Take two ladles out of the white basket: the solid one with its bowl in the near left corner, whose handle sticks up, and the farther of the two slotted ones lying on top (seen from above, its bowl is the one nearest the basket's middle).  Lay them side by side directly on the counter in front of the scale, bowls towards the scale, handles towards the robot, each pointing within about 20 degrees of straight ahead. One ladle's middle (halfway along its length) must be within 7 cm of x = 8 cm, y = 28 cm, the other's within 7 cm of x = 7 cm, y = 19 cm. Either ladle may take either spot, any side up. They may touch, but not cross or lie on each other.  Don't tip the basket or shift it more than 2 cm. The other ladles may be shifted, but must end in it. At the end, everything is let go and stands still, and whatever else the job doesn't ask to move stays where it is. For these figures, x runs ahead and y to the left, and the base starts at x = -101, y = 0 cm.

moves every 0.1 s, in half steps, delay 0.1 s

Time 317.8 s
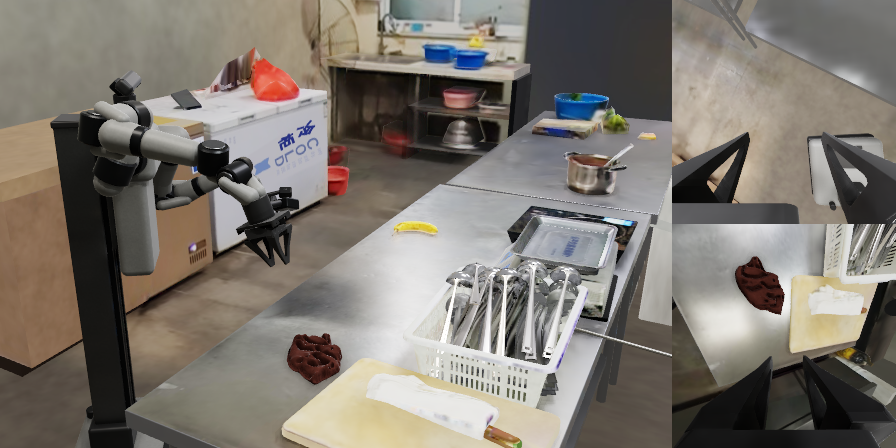C521 R478651577534593488580464452037e379590619 L456715805544588516504516401089e362684796

B518489515
B518489515
B518489515
B519489515
B519489515
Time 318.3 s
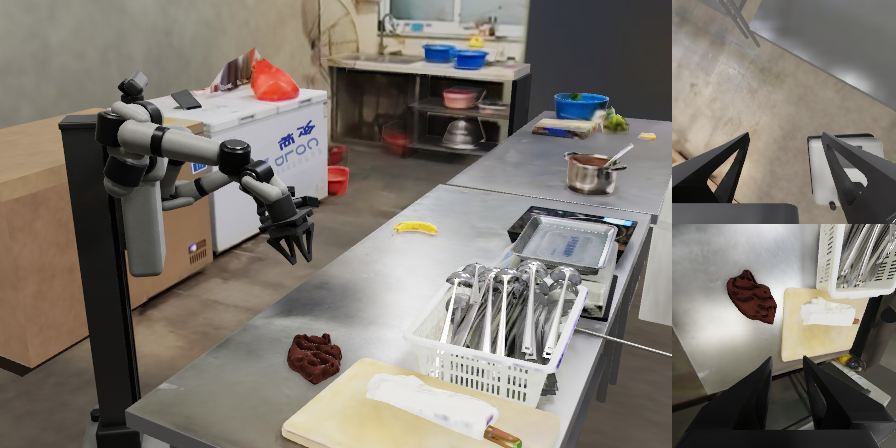C521 R490651579535593489582464455037e389590618 L458715807543588518508516402089e365684794

B519489515
B518490515
B518490515
B518490515
B518490515
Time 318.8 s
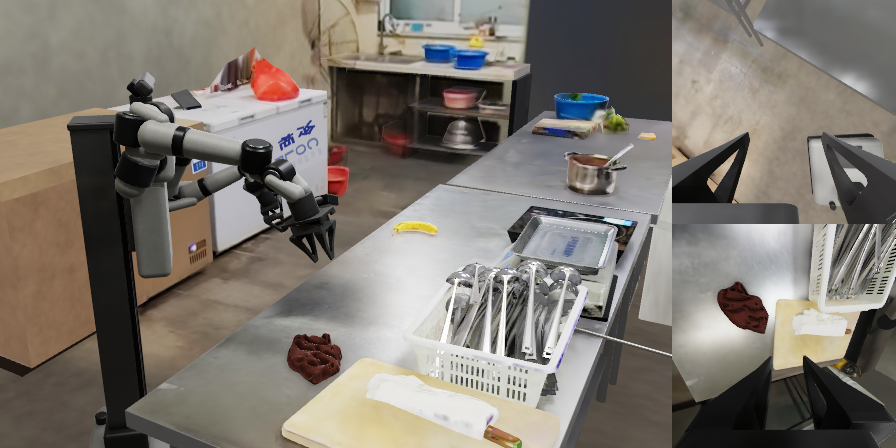C521 R501651582535593491584464459037e399590617 L460715809542588520511516402089e368684792

B518489515
B518490515
B519490515
B519490514
B519490515
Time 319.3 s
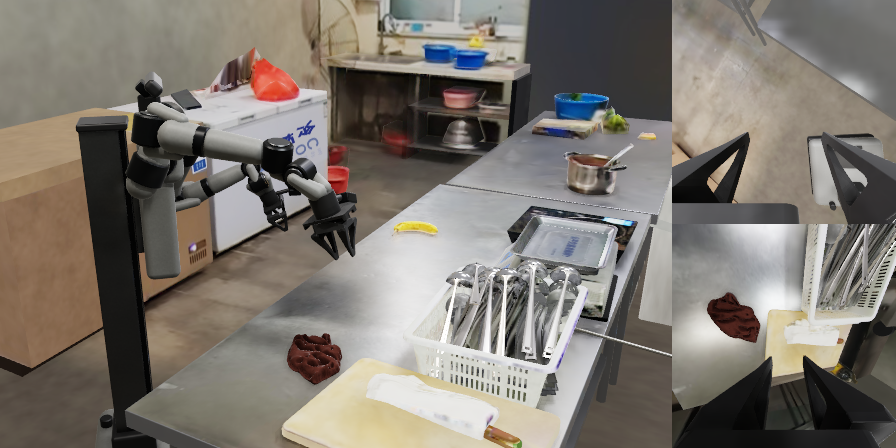C521 R513651586535593492585464462037e410590616 L463715810541588522516516403089e371684790

B519490515
B519490515
B519490515
B518490515
B518490515
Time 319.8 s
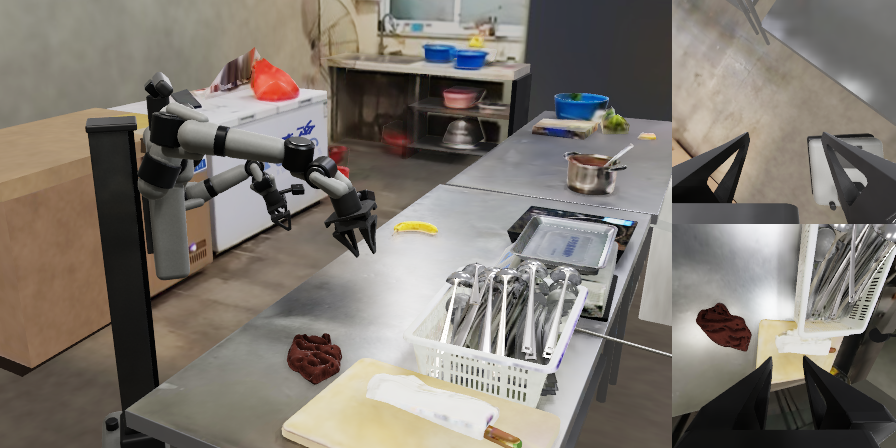C521 R523651590536593493587464465037e419590616 L465715812541588523519516403089e374684788

B518490515
B519490515
B519490515
B519490515
B519490515
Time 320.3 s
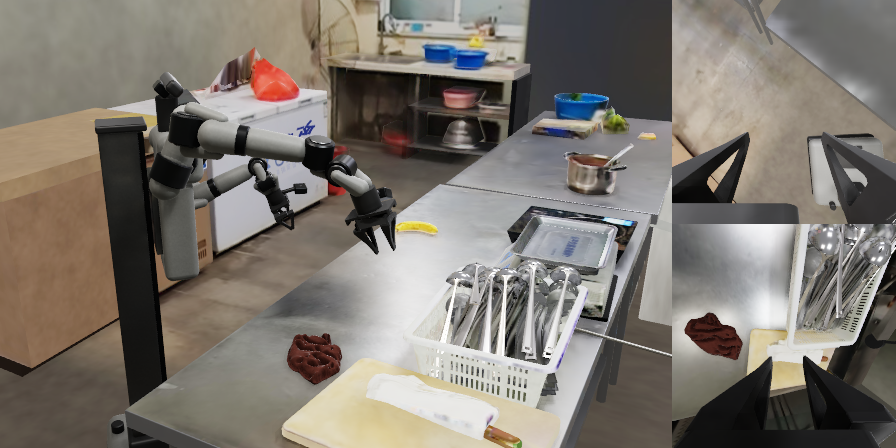C521 R535651595536593495588464469037e430590616 L467715814540588525524516404089e377684786

B519491515
B519491515
B519490515
B518490515
B518490515
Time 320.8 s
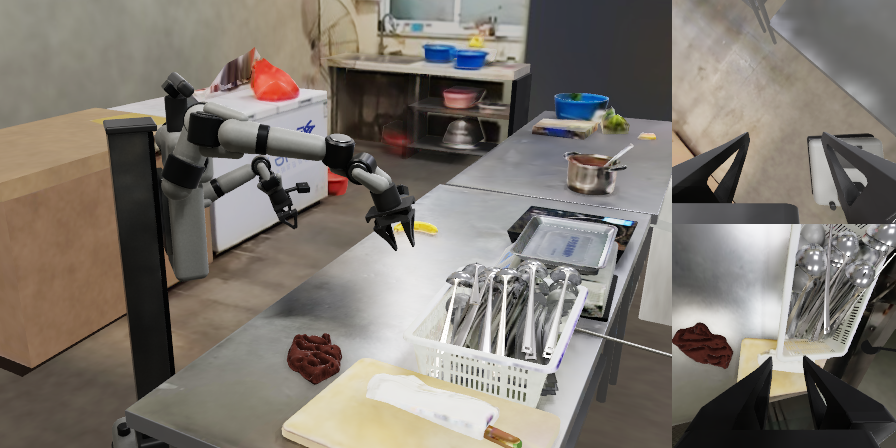C521 R546651600536593497589464473037e439590617 L469715816539588526527516405089e380684785

B518490515
B519490515
B519490515
B519490515
B519490515
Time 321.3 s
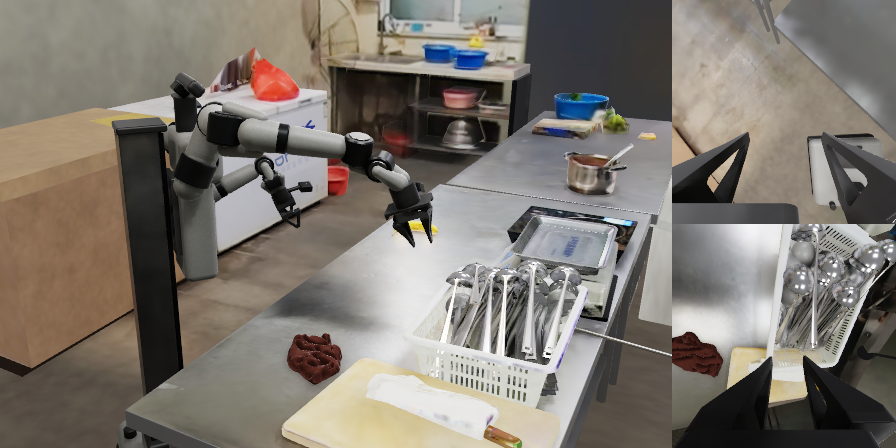C521 R556651605536593498590464476037e449590618 L471715819538588528531516406089e383684784

B519490514
B518490515
B518490515
B518490515
B519490515
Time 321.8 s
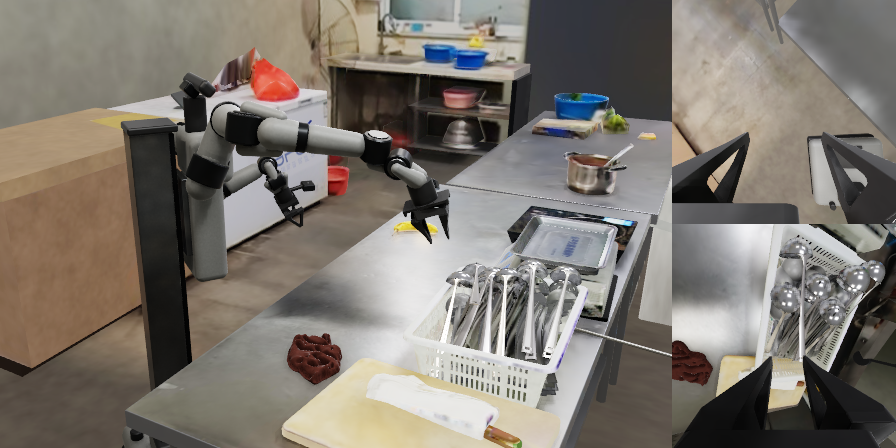C521 R565651611536593499591464480037e458590620 L472715821536588529534516408089e386684783

B514492510
B510494505
B506497502
hold
hold
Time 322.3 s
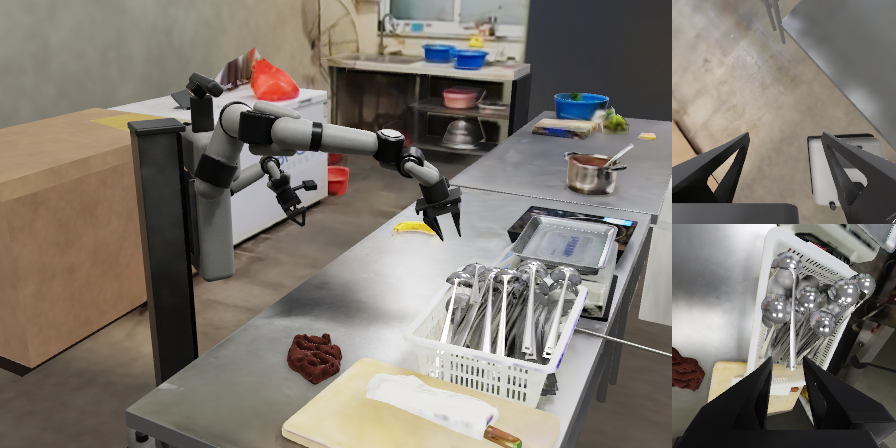C521 R571651614536593500592464482037e464590621 L474715822536588530536516408089e388684782

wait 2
R513522488500498496500
R525548477500496491500
R523554473499498493500
R523558480500496496500
R527560482499494493500
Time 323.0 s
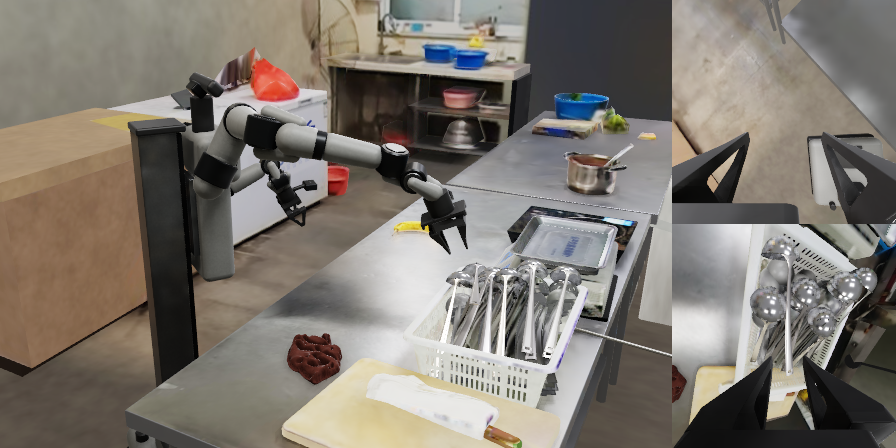C521 R576660610542591501590458485037e469593621 L474715822536588530536516408089e389684782

R522556480
R524552488500496496500
R532548489499496493500
R525554490
R522554500
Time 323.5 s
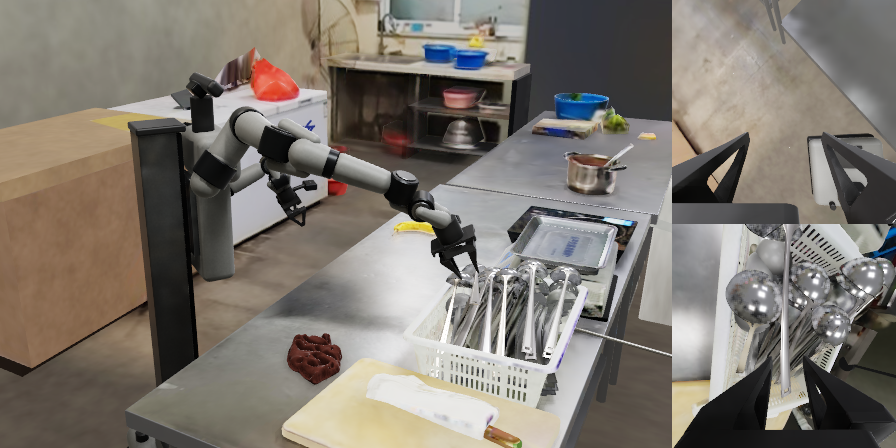C521 R582674605546589501588455486037e476601623 L474715822536588530536516408089e389684782

R526546506
R525542504
R513528502500498500462
R504512502500498500462
R504498497498500499478
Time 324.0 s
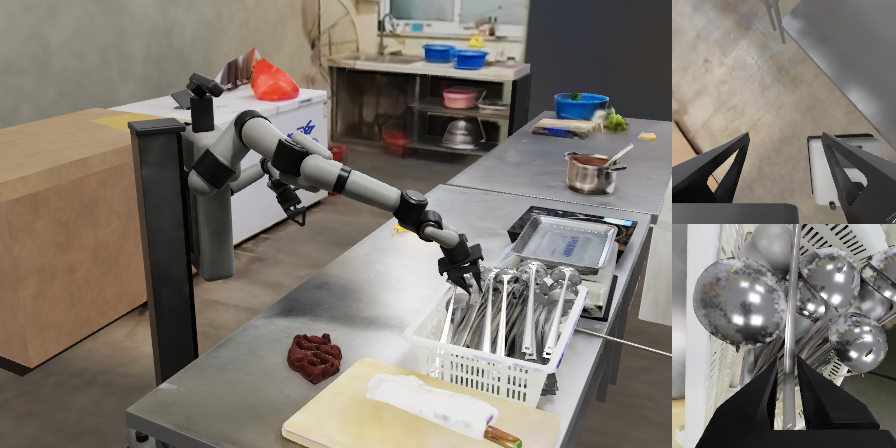C521 R586682606546589502588455487018e482608626 L474715822536588530536516408089e389684782

R502496496498500499487
R501496498498500499488
R501496498500500500488
R501456498
R498416499
R492380507
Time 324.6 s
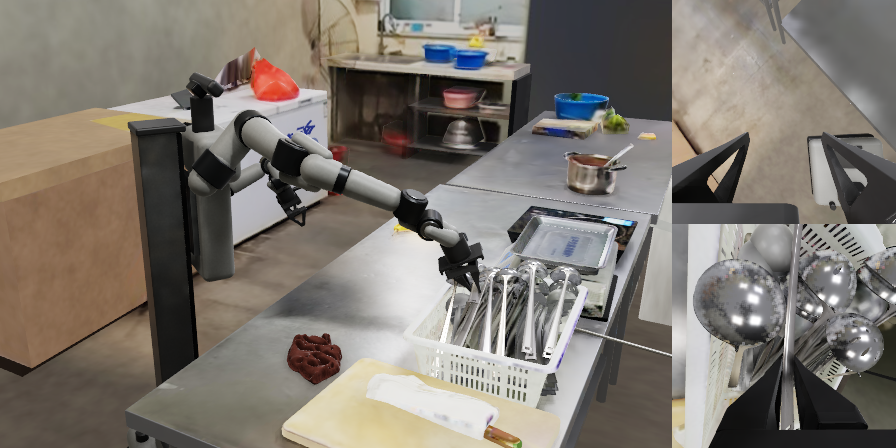C521 R586679606545589502589455487013e481606625 L474715822536588530536516408089e389684782

R486372511
R489420508
R494474499
R495506497
R495506502
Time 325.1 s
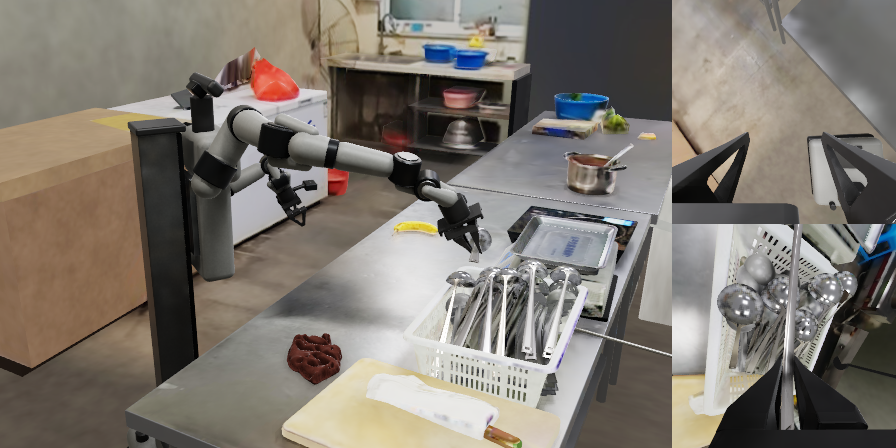C521 R585659607548588501587452487013e474597623 L474715822536588530536516408089e389684782

hold
R498502504
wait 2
R491504531508508506490
R484506559515516510490
R485502569517512511490
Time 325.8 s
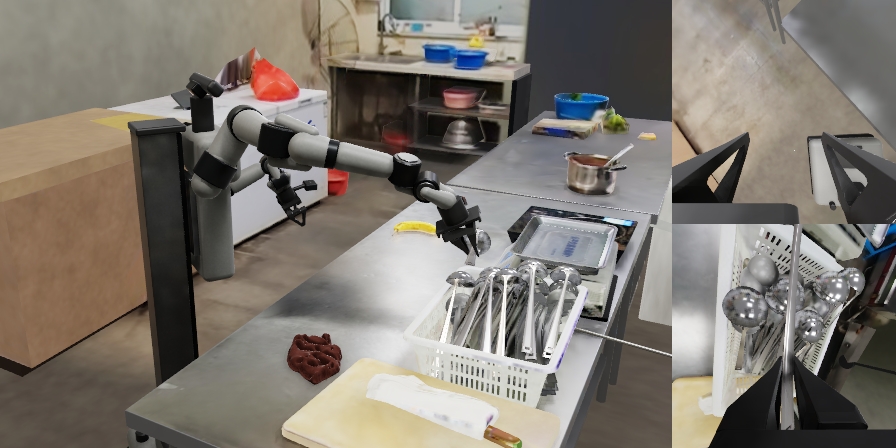C521 R583662612544590503588458479013e474597623 L474715822536588530536516408089e389684782

R487496565516512508490
R484500566518516509490
R486502567516514508490
R487500565516514508490
R484502572520516510490
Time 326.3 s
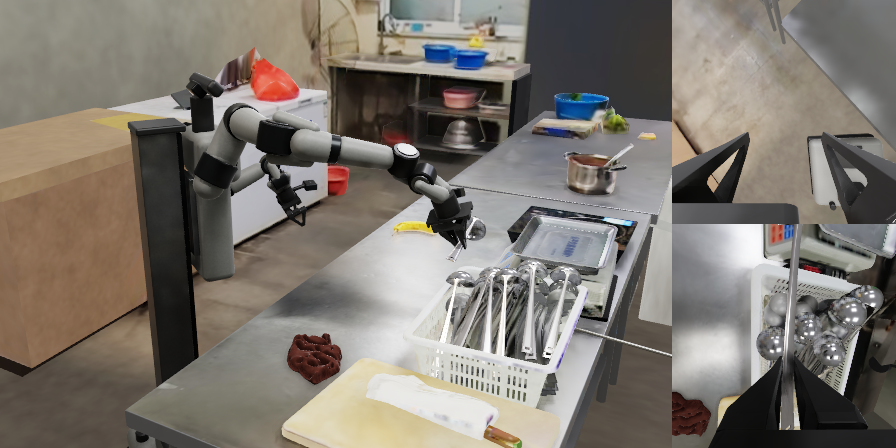C521 R579662628537592511587470462013e474596624 L474715822536588530536516408089e389684782

R486504567518512509490
R488502568516512508490
R487502570516516508490
R488502568516512508490
R487502570516512508490
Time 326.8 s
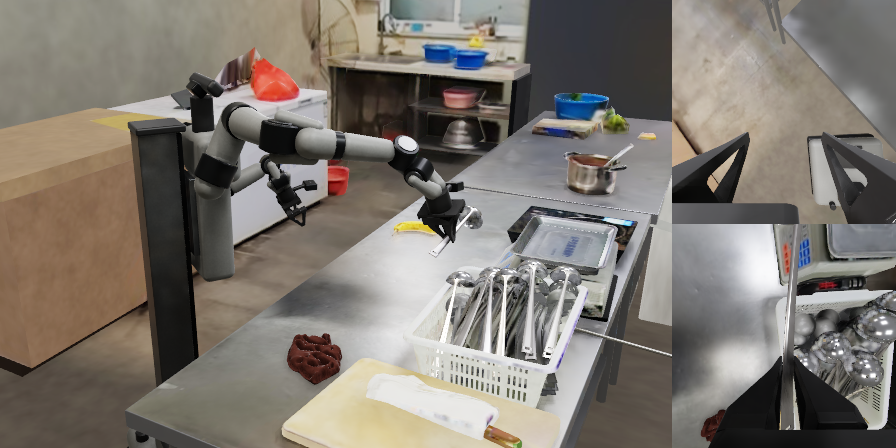C521 R575664645531593521583485447013e475596625 L474715822536588530536516408089e389684782

R487502570518516509490
R489500566516514508490
R487504570516512508490
R490502573518516509490
R493498566517514506490
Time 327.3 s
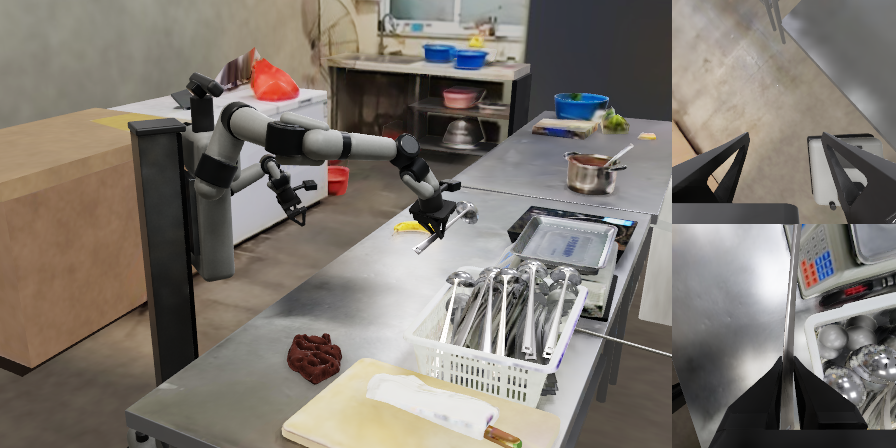C521 R571668658526592530576500435013e478597627 L474715822536588530536516408089e389684782

R494502569517512506490
R490508569518516509490
R492508563516514508490
R493512562515514510490
R495512567517516511490
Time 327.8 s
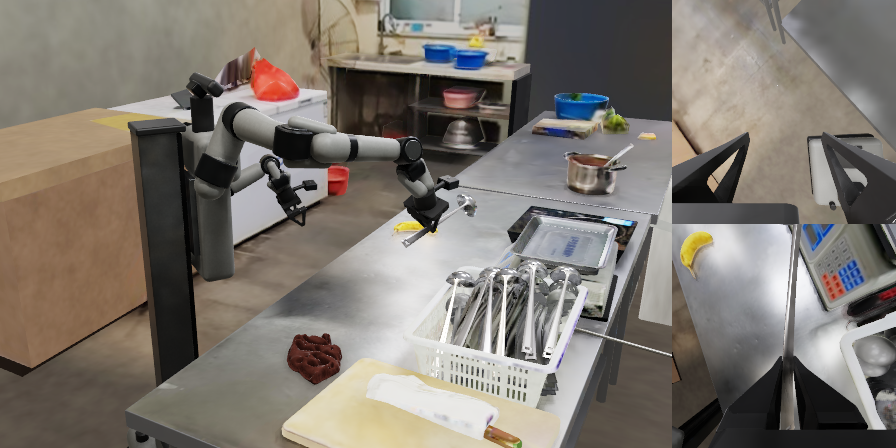C521 R568670675524588540566516426013e482600630 L474715822536588530536516408089e389684782

R497510559516514508490
R498514557516514508490
R501518561518518509490
R503518555516516508490
R501524559516514508490
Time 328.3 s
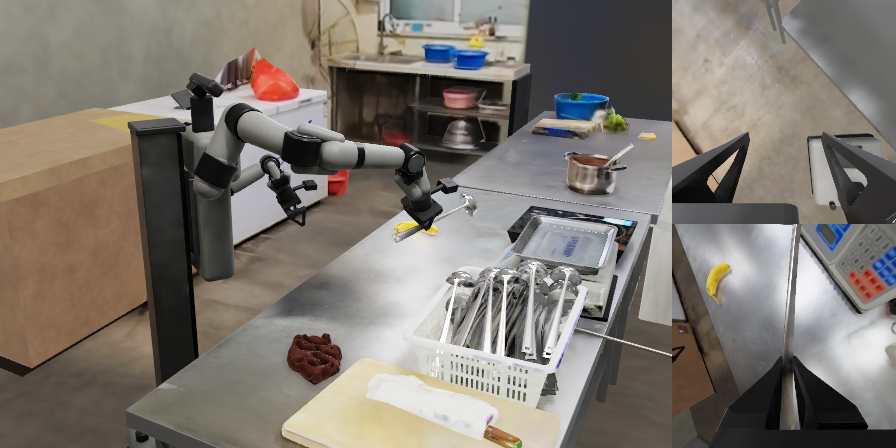C521 R566674692522583551552535422013e487605633 L474715822536588530537516408089e389684782

R506528559518518509490
R505526552516514508490
R504530554515514510490
R510534555517518511490
R510534552516516508490
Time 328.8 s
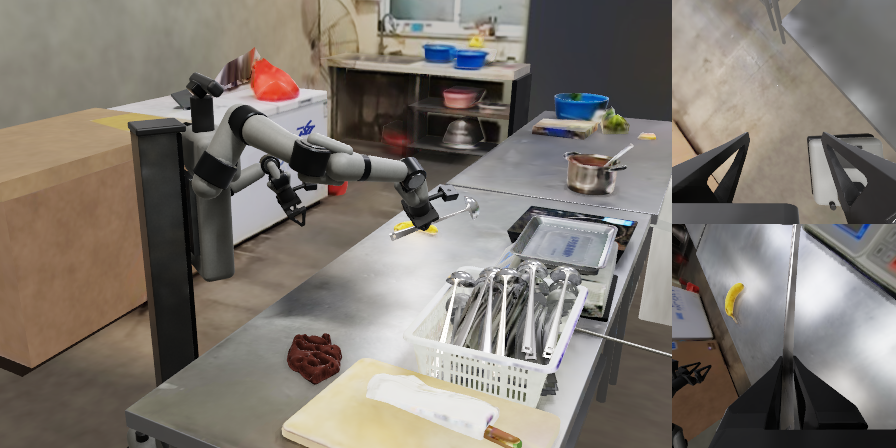C521 R568679704523577559539549422013e491611637 L474715822536588530537516408089e389684782

R508540551516514508490
R514542552517518511490
R515542550515516510490
R513542554516514508490
R517540556518518509490
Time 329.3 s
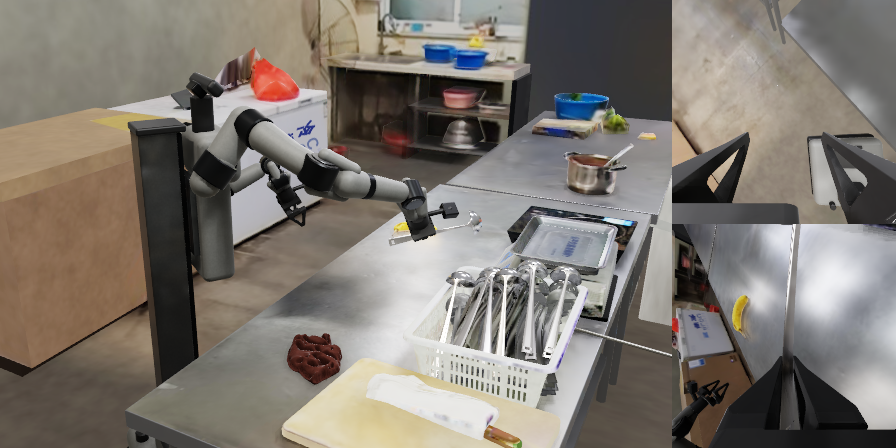C521 R570691717525570567524562425013e496622643 L474715822536588530537516408089e389684782

R518538552518518509490
R516542553518516509490
R516546553518516509490
R513536545514514507490
R506538537511508505490
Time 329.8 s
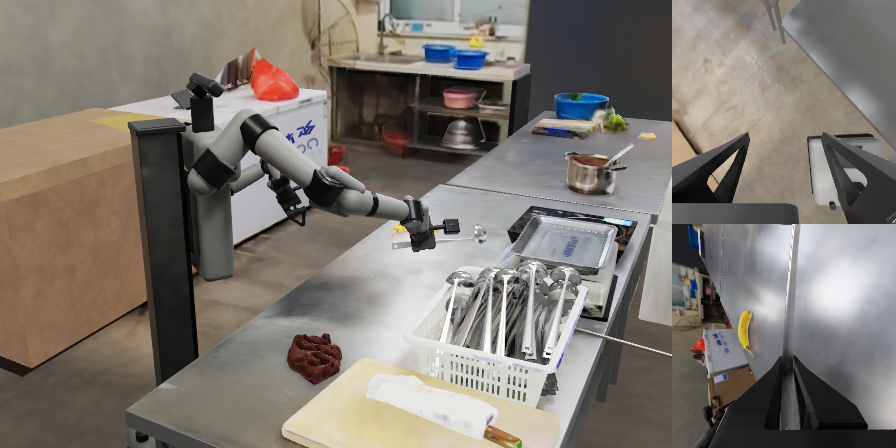C521 R573703730530563572507574433013e499634652 L474715822536588530537516408089e389684782

R511540528509508505490
R511544514506506501490
R503546508
R501526503500500500514
R504504502500500500512
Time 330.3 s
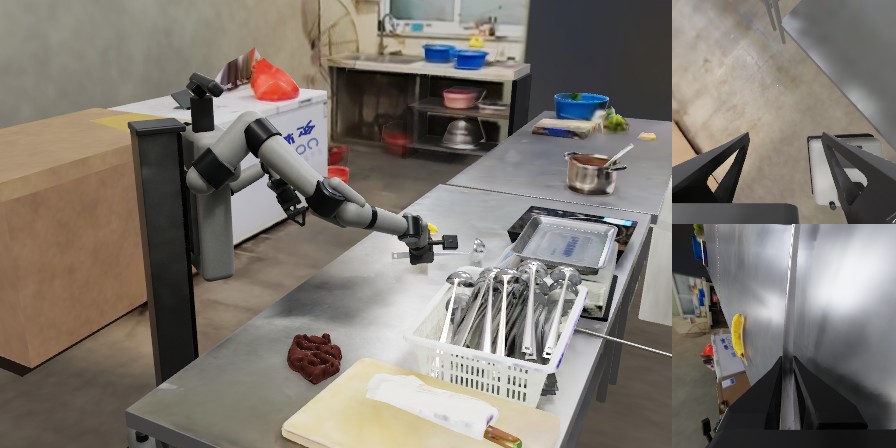C521 R574713733531560573503577436013e499641657 L474715822536588530537516408089e389684782

R505492503501500498510e498508499
R504494500e499508497
hold
R496504500
R488480476
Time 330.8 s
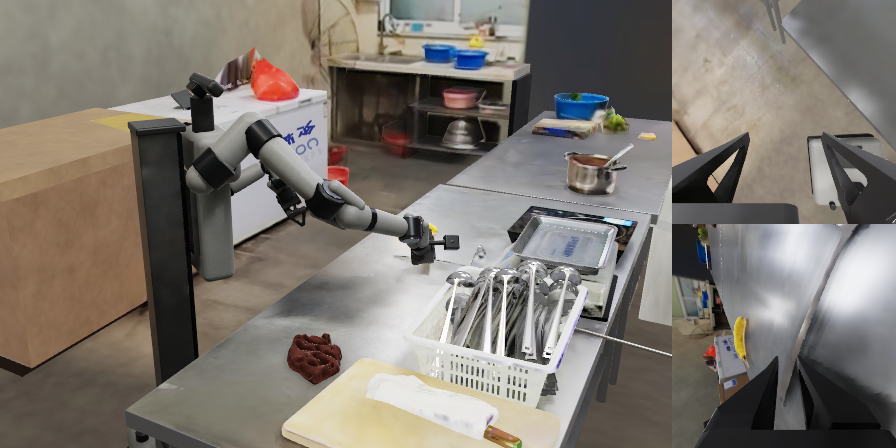C521 R576712734532559574503578437023e499641656 L474715822536588530537516408089e389684782

R478458451
R485434423490500493500
R491426408482500486500
R491408417481498484500
R491404421480498483500
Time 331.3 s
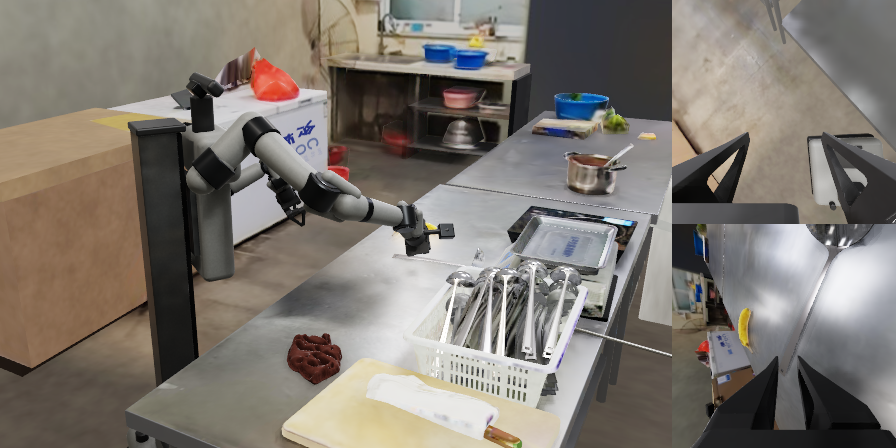C521 R569697721532563571510572432023e495631642 L473715822536588530537516408089e388684782

R498442447488500489500
R504478475496502495500
R500502496
hold
hold
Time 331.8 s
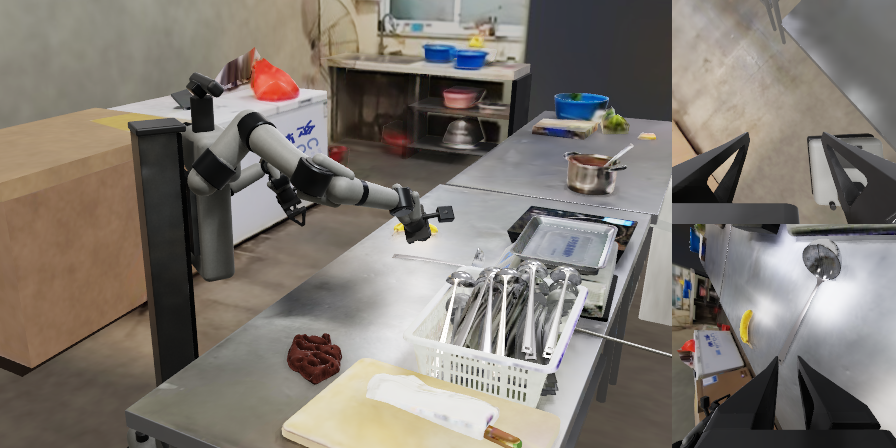C521 R569689714536565567514567427023e492621635 L474715822536588530537516408089e388684782

hold
R493494470494498495515
R486484444486496488515
R488474422481496484508
R501474449490498488500
R500476453490498488500
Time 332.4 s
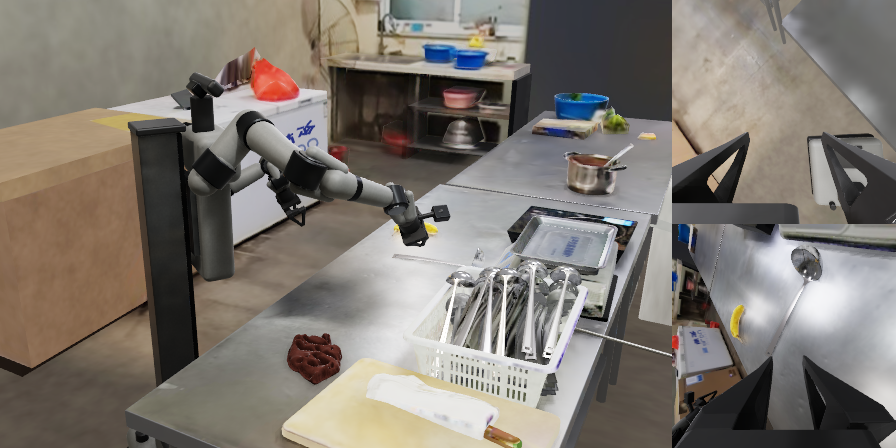C521 R566687703539569561519559422036e487614630 L474715822536588530537516408089e388684782

R488476444484494487500
R484472427480494486500
R499474450488498487500
R497476453490498488500
R487478446487494486500
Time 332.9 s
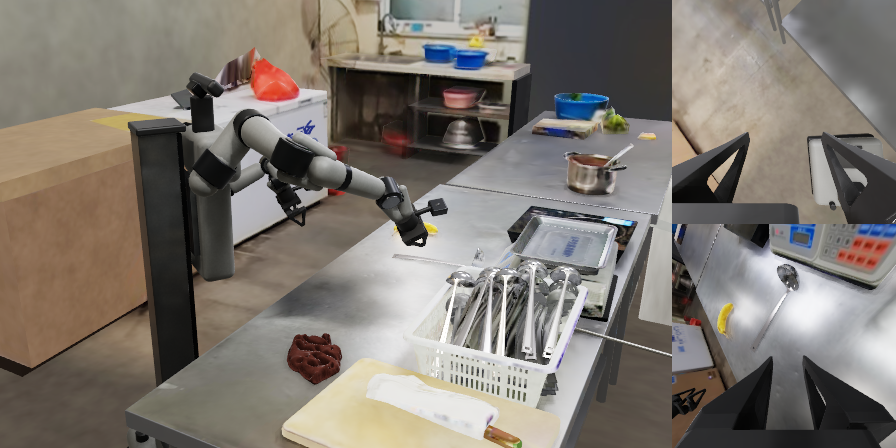C521 R564683691543571555526549417036e481607625 L474715822536588530537516408089e388684782

R483474427483494485500
R499474450488498489500
R494476454488498489500
R489476447485494486500
R484472425483496485500
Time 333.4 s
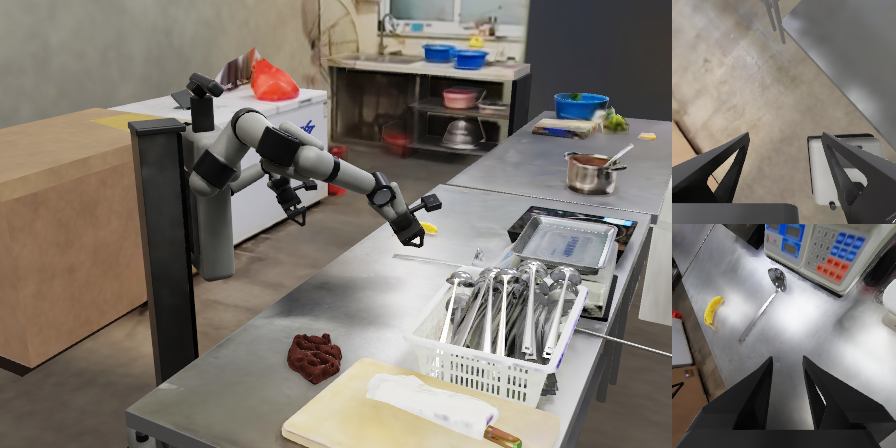C521 R559679678548573548535534413036e472599622 L474715822536588530537516408089e389684782

R497476449489498490500
R496476455489496490500
R490476448485494486500
R488472427481496484500
R492470424481496484500
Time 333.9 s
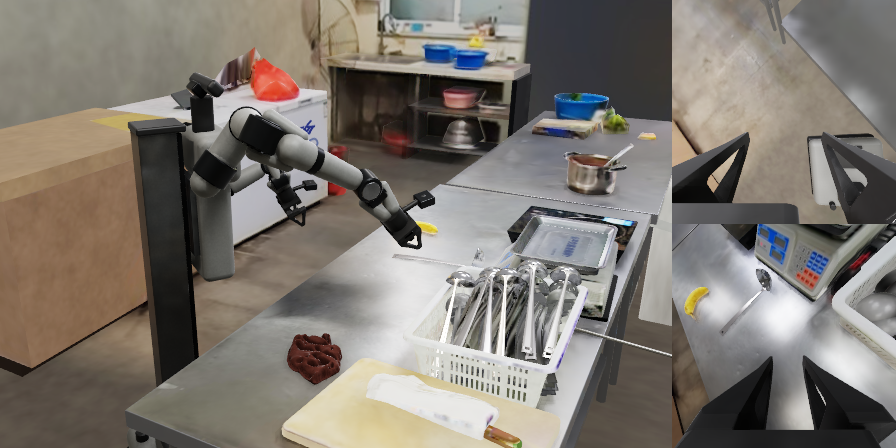C521 R558675664554574541540521411036e465593620 L474715822536588530537516408089e389684782

R494470428481494484500
R494474432483494485500
R497474431481494484500
R498474429481494484500
R499476432482494486500
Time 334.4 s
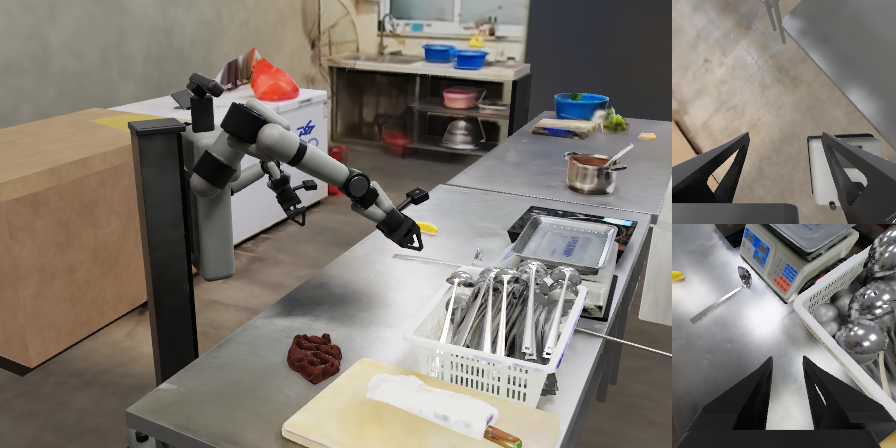C521 R556670647562572532545500411036e456587619 L474715822536588530537516408089e389684782

R504476430480496486500
R509476421480496483500
R507480425481496484500
R511486425480496486500
R517488428480494486500
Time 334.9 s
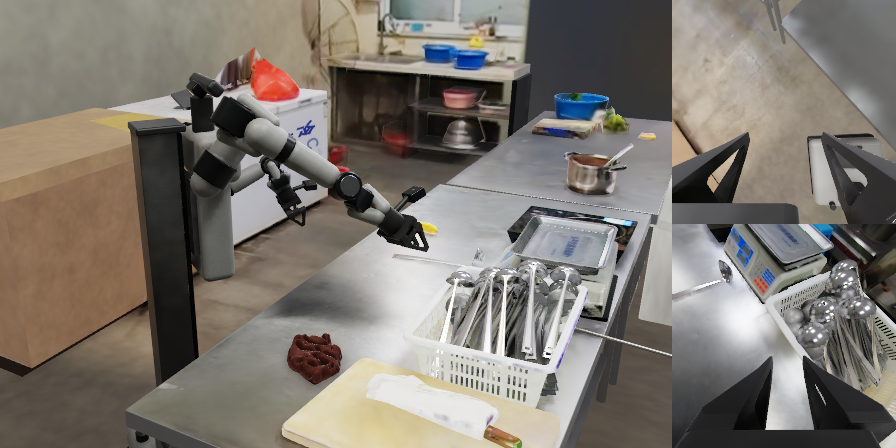C521 R558665631571567524548480415036e451584620 L474715822536588530537516408089e389684782

R515488431481496488500
R519492431480496487500
R528490431479494485500
R530494432480496486500
R535496444482494486500
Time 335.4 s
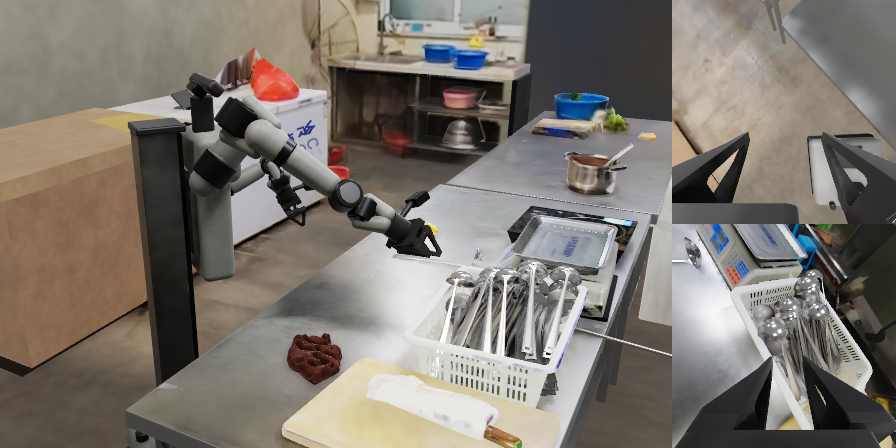C521 R563662613578560516547459422036e454585620 L474715822536588530537516408089e389684782

R540496444480492486500
R536494442480494486500
R526492466488496489500
R522494475490496493500
R523492476490496493500
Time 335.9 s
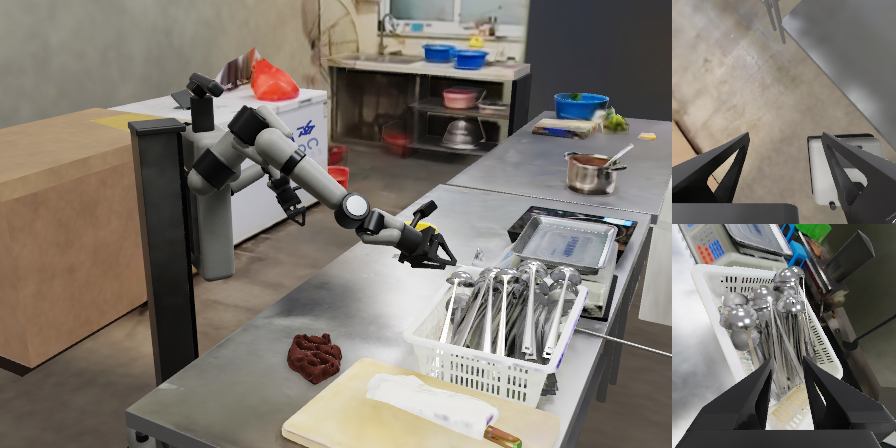C521 R570662600583554512546444431036e461590620 L474715822536588530537516408089e389684782

R522492471490498493500
R518494478492498494500
R515494483494498495500
R514492487494498495500
R514492487494498495500
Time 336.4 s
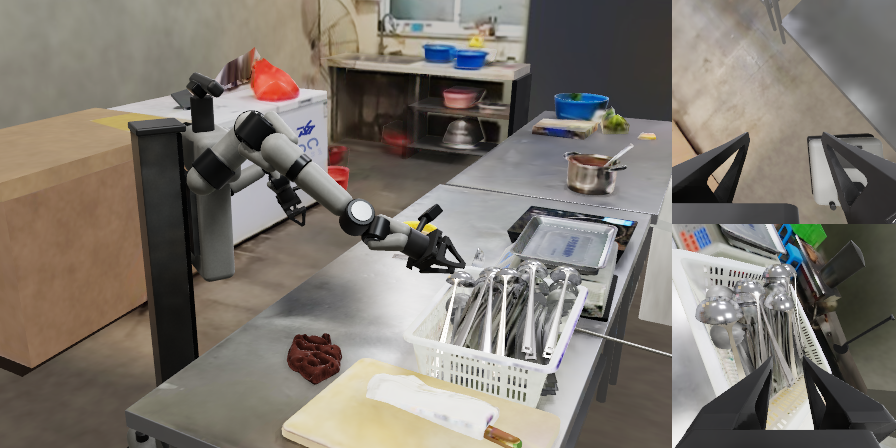C521 R573662594585551509544439434036e464593620 L474715822536588530537516408089e389684782

R513494488494498495500
R513494488496498495500
R512494490496498495500
R510492494
R505494498
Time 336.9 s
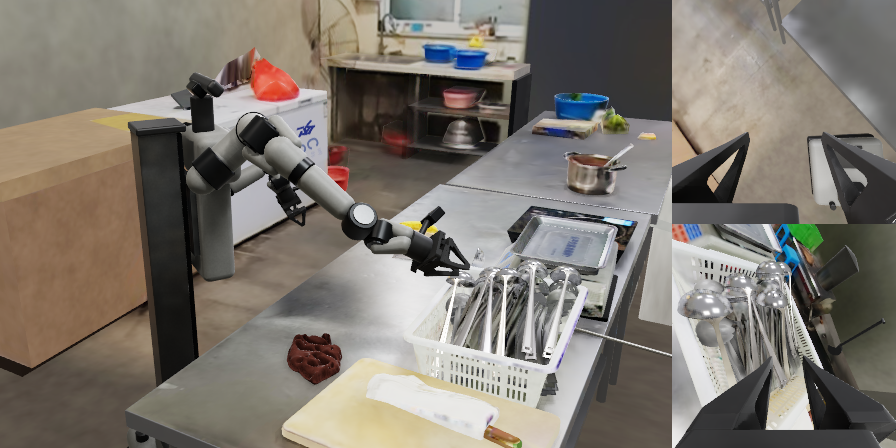C521 R575662591587549508543435437036e466595620 L474715822536588530537516408089e389684782

R504494500
R504492500
R504492500
R504492500
R504492500
R504492500
R503494499
R503496499
hold
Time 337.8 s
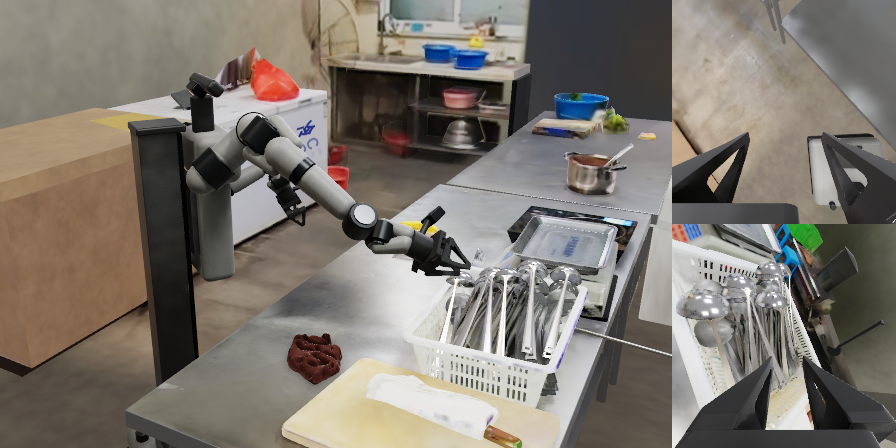C521 R576661591587549509543435437036e467596620 L474715822536588530537516408089e389684782

R503496499
R501496498
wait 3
R522518500
R546538499
R554558505
R529550513503496504500
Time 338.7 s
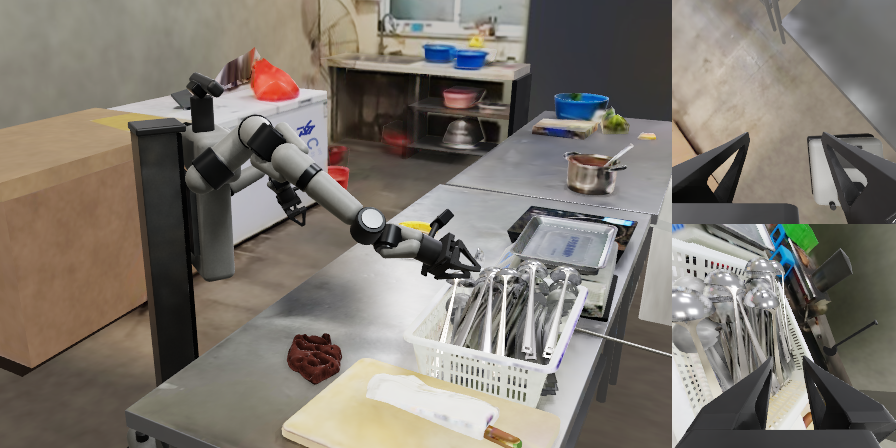C521 R582663589588546507540433438036e471600620 L474715822536588530536516408089e389684782

R529546508503496504500
R545542500
R543540499
R537554515502496505500
R544552511
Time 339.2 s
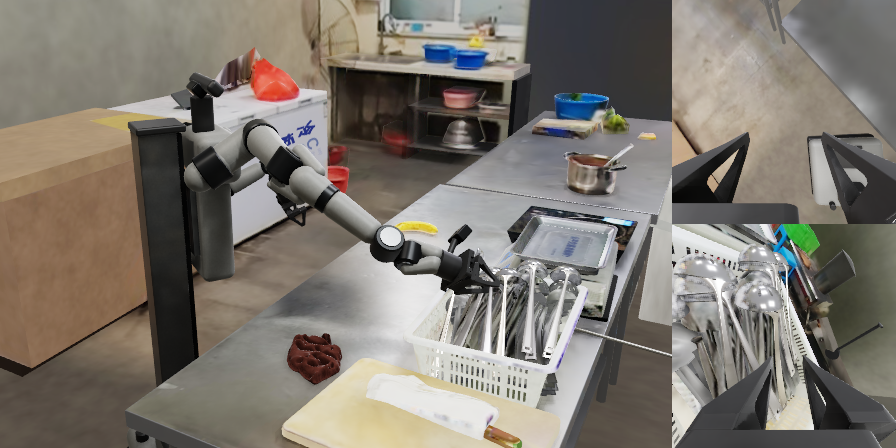C521 R593672590588546509541433438036e481614623 L474715822536588530537516408089e389684782

R547542508
R543546513
R523540512502500505463
R503534515504500506463
R495516506502500505478
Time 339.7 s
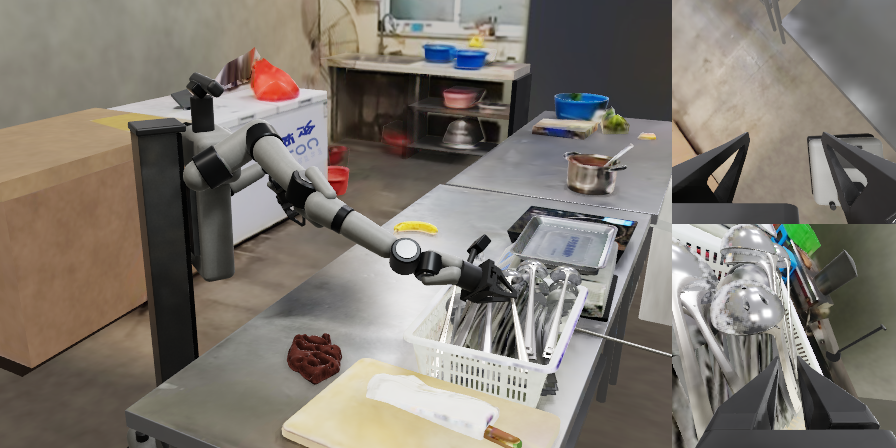C521 R603678591588546509541433438015e489627629 L474715822536588530536516408089e389684782

R496506500501500503493
R497506501501500503494
R497508501501500503494
R500484513509500500494
R503458526519500498494
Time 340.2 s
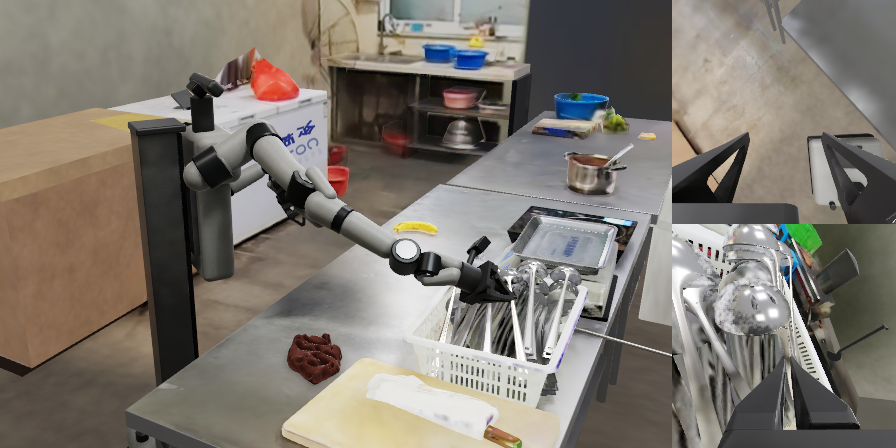C521 R602678591588546509541434437006e489626629 L474715822536588530537516408089e389684782

R507438535519498498494
R510430539517496497494
R505428534500498500495
R501428530484500505495
R503410521473500504495
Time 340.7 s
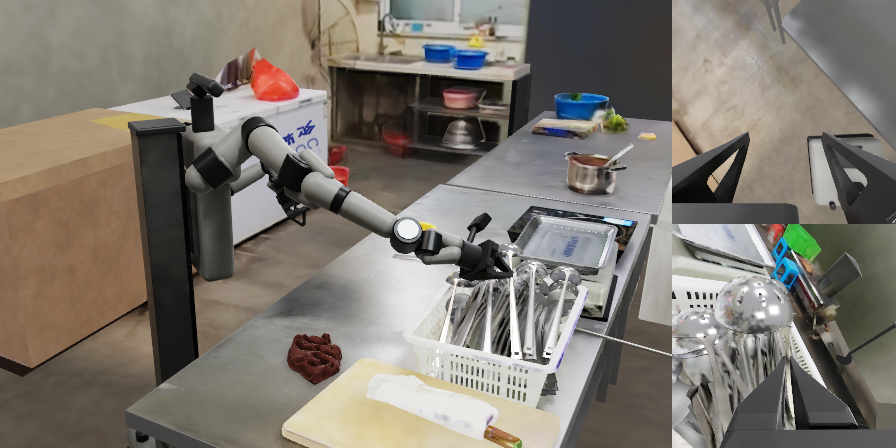C521 R603665600587548513544439434005e484614626 L474715822536588530536516408089e389684782

R504402518469500504495
R502406519467500503495
R500416527469500504495
R498448517483500503495
R500476504
